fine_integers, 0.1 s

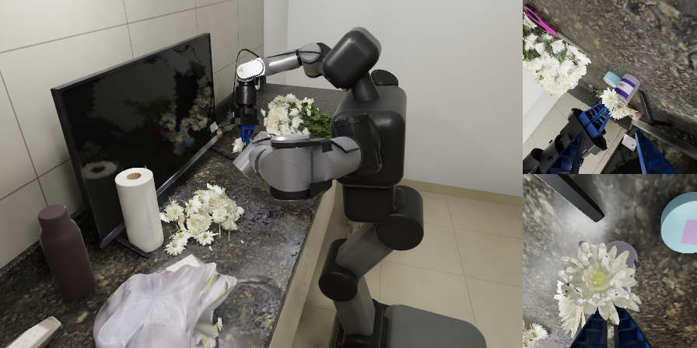R 457 -136 80, -11 41 -91, -54 -79 -29, 4. L 340 47 135, 28 -82 -50, 59 56 -59, 44. Camera -63 1102 720, 30 -81 -50, -94 -34 0
45741,-13628,8037,-26439,7536,3143,415,34005,4694,13484,5812,22582,-11272,4391

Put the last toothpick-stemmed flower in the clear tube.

46095,-14422,9991,-26414,7534,3079,536,34001,4687,13484,5822,22579,-11268,4502
